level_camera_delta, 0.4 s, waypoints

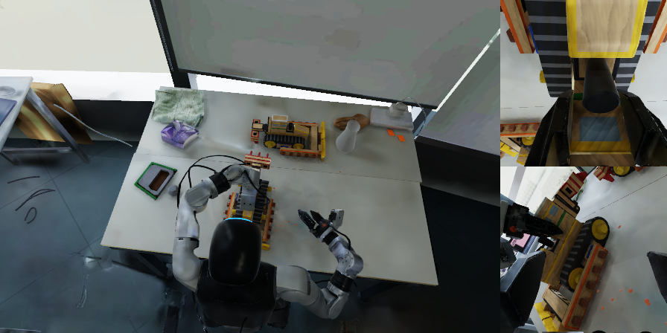R 198 994 400, -56 16 81, 61 74 27, 81. L 11 1001 498, 5 96 28, -98 -1 19, 31. Camera 1107, 0 86 51, 100 0 0

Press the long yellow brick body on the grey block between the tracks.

R500500499500500500501 L502506496499499502469
